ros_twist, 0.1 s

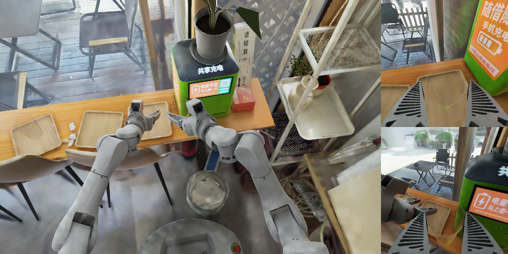R 622 -54 262, 77 31 -56, 37 -93 -1, 88. L 725 87 125, 73 -17 -66, -21 -98 1, 106. Camera 47 7 1182, 47 -8 -88, -17 -99 0

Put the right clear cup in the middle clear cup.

right_twist: {linear: {x: 0.000, y: 0.000, z: 0.000}, angular: {x: 0.00, y: 0.00, z: 0.00}}
right_gripper: {position: 0.087}
left_twist: {linear: {x: -0.001, y: -0.005, z: -0.007}, angular: {x: 0.00, y: 0.00, z: 0.00}}
left_gripper: {position: 0.108}
